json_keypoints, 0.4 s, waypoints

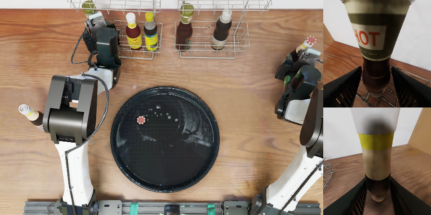R 494 -418 90, 91 -31 -29, -33 -95 0, 43. L 597 258 118, 88 39 -26, 41 -91 1, 65. Camera 28 30 896, 34 1 -94, 0 -100 0
{"right": {"points": [384.9, -380.3, 123.9, 504.0, -387.9, 89.7, 483.4, -447.5, 89.5]}, "left": {"points": [490.6, 211.6, 149.2, 613.9, 219.6, 118.8, 579.5, 297.0, 117.7]}}

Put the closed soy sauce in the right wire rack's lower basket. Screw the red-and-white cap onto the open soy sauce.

{"right": {"points": [384.8, -380.0, 150.5, 496.9, -408.0, 117.0, 490.4, -426.9, 116.9]}, "left": {"points": [468.1, 202.9, 142.9, 590.9, 210.0, 110.1, 556.8, 288.0, 109.5]}}
